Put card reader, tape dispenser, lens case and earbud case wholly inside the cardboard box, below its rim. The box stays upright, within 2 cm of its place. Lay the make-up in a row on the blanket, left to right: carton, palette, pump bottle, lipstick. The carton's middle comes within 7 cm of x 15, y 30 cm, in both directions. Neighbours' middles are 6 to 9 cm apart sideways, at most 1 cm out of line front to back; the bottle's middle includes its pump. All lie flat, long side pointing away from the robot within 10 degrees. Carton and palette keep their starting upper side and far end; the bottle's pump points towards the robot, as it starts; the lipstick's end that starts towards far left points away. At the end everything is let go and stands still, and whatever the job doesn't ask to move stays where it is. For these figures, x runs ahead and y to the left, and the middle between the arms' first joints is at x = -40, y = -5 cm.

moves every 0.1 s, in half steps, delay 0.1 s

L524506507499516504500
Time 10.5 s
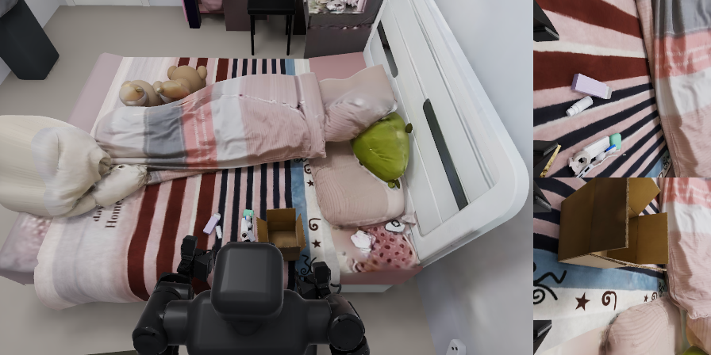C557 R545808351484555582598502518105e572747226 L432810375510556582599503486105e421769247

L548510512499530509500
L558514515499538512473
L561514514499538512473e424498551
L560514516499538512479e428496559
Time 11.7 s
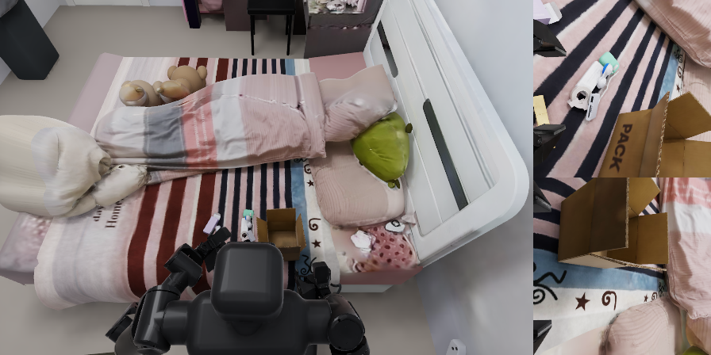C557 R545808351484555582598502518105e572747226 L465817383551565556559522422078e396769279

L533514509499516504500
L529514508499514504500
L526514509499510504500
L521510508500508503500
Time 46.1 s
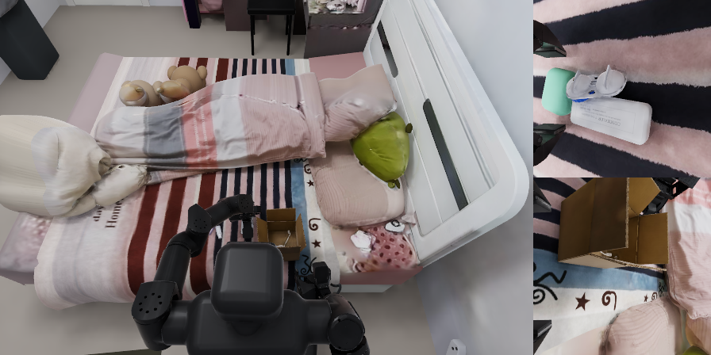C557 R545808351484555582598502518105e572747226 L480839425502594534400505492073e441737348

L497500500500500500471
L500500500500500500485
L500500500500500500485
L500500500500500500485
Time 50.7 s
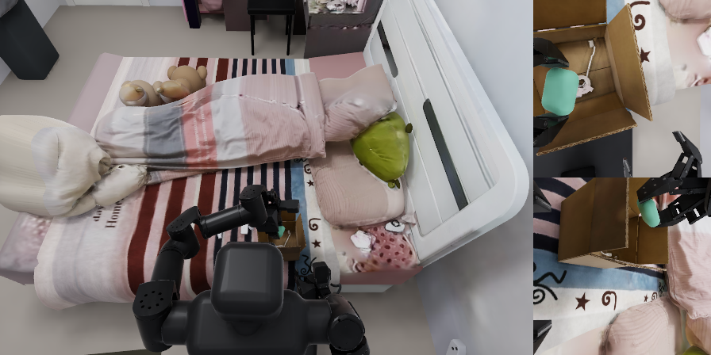C557 R545808351484555582598502518105e572747226 L515800380532591473480478404055e434740347

L510564490490484500490
L511562491493490500490
L508560489493494500490
L505540493496496499490
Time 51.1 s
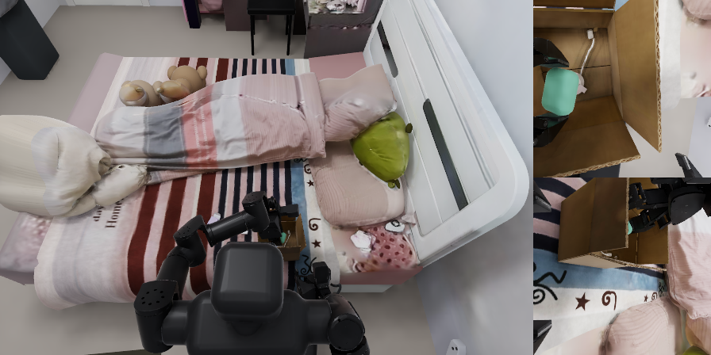C557 R545808351484555582598502518105e572747226 L518813378535589470490472405055e439746344

L503532495e508502499
L507530497e507498500
L502528497
L502522497
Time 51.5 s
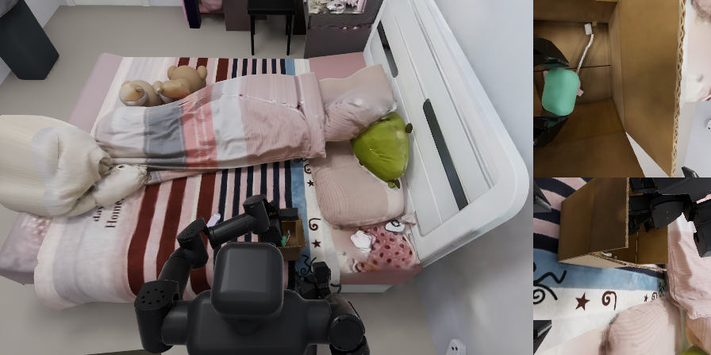C557 R545808351484555582598502518105e572747226 L519819377536588470491471405055e441747342

L501518496
L501516496
L501516496
L503518495
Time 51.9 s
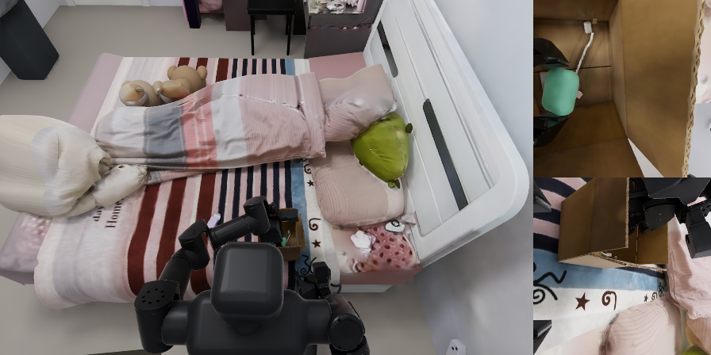C557 R545808351484555582598502518105e572747226 L519822377536588469491471405055e442748342

L502518494
L501514496
L500508497500500500514e501494506
L501502498502500501512e500492507
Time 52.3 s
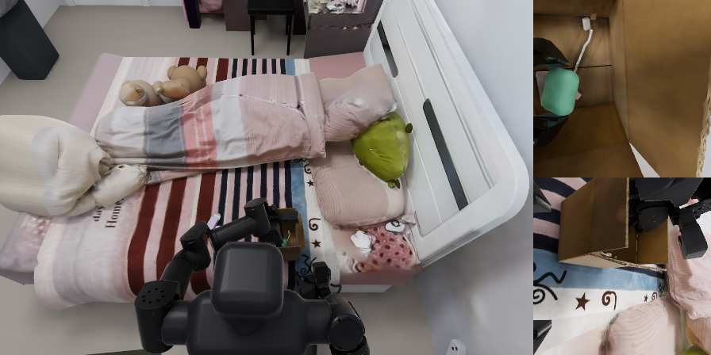C557 R545808351484555582598502518105e572747226 L520825376536588469491470405055e443749341

L497500500502502501509
hold
hold
hold
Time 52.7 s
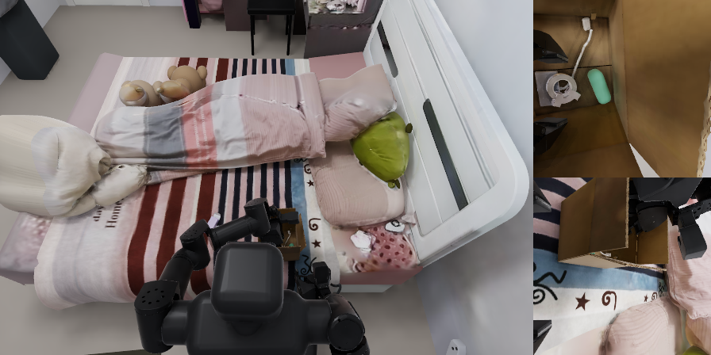C557 R545808351484555582598502518105e572747226 L519825376536588470491471405065e442748342

hold
hold
hold
hold
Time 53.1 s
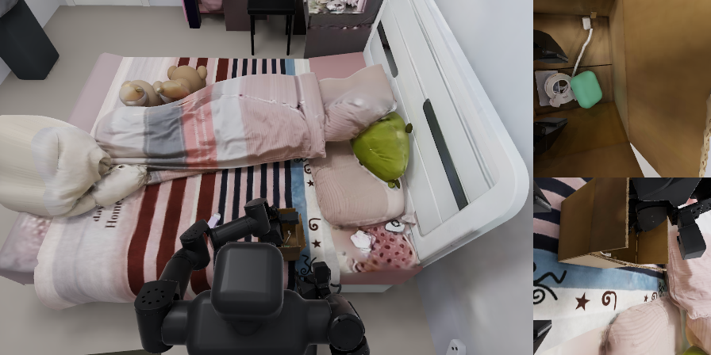C557 R545808351484555582598502518105e572747226 L519825375536588469491471405065e442748342

hold
L495472507
L492442511
L488410516
L488392516504498498500
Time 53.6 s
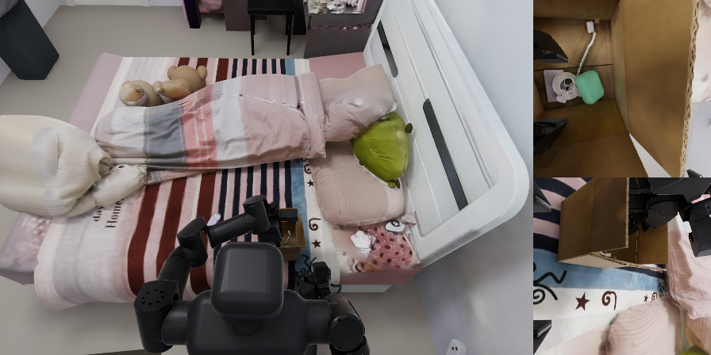C557 R545808351484555582598502518105e572747226 L518818376535588469491470405065e439745344

L484384523509494491500
L479384522512494487500
L458396534515492486519
L444406544516492484519
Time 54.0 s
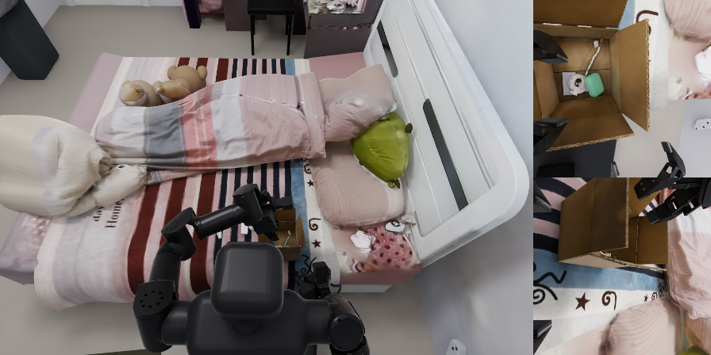C557 R545808351484555582598502518105e572747226 L512796381541588476493476403068e428740347

L439438545515490489513
L442464540514492490500
L446478535511494491500
L461486524506494495500
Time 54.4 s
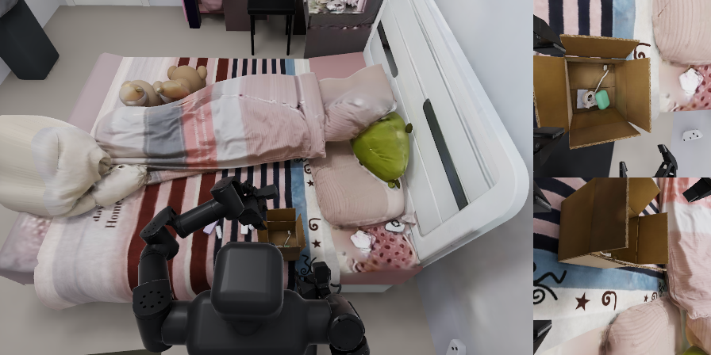C557 R545808351484555582598502518105e572747226 L500785389549586487498487401084e414738345

L461494524506494495500
L451500531509494494500
L435504539512492494500
L460500525508496496500
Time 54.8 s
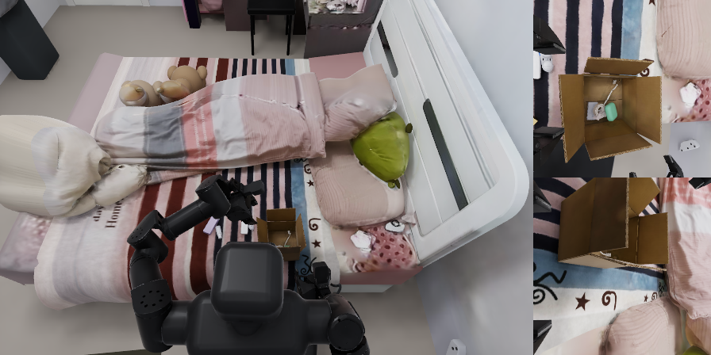C557 R545808351484555582598502518105e572747226 L490784395553585495501493400084e405739342

L463516525506494495500
L456530530509494494500
L438542535511490495500
L464524523507492497500
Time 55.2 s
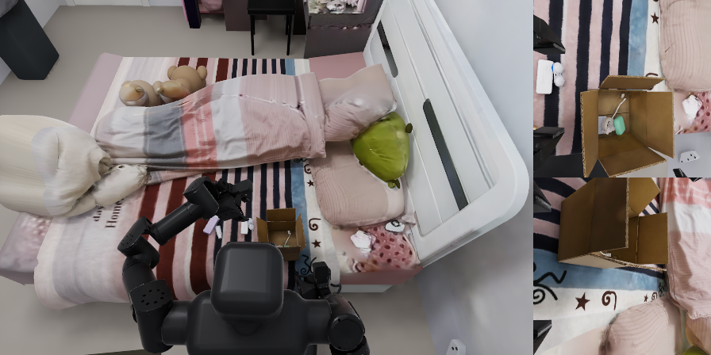C557 R545808351484555582598502518105e572747226 L481788401556583502505500400084e399741337

L478538514505494496500
L487556515509494494500
L476576513508492496500
L484550508504494498500
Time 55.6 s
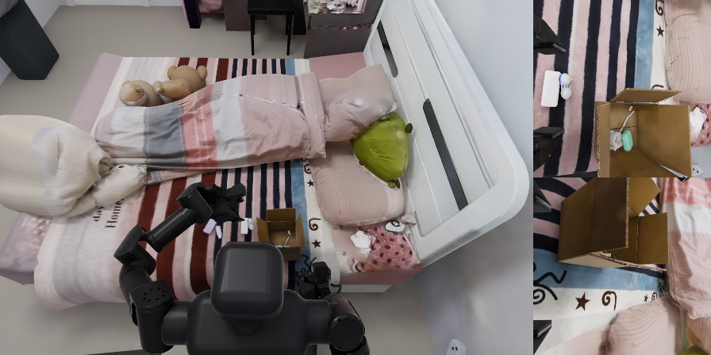C557 R545808351484555582598502518105e572747226 L477797404559580510509506401084e396745332

L492550504504494498500
L501560506508494496500
L501574498506494495500
L500554500504496498500
